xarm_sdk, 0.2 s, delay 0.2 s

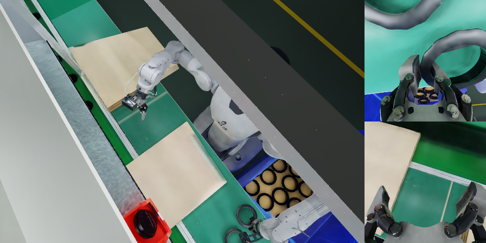R 453 -347 287, 78 22 -58, 27 -96 0, 126. L 304 520 25, 14 -3 -99, -21 -98 0, 16. Camera 462 89 1239, -19 -24 -95, -78 63 0
right.set_servo_cartesian([453.0, -346.9, 286.9, 179.5, -54.5, 16.3])
right.set_gripper_position(850)
left.set_servo_cartesian([304.0, 519.5, 25.2, 179.8, -8.5, -12.1])
left.set_gripper_position(109)

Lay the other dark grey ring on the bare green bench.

right.set_servo_cartesian([453.0, -346.9, 286.7, 179.4, -54.5, 16.3])
left.set_servo_cartesian([303.3, 520.0, 13.6, 179.9, -8.1, -11.7])
left.set_gripper_position(338)
